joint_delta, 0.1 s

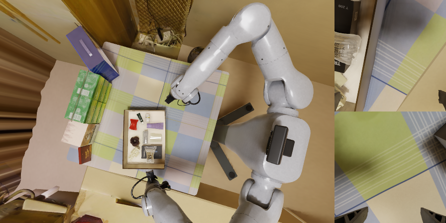R joints 24 -53 -41 -109 4 6 56, 400 -129 193, 18 -1 -98, 48 87 8, 40. L joints 128 65 -79 -108 -4 -20 -9, 388 340 192, 17 -1 -99, -49 87 -9, 76. Camera 384 30 1134, 2 -6 -100, -96 -28 0

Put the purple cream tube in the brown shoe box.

R526567471463473479496501 L500500500500500500500501
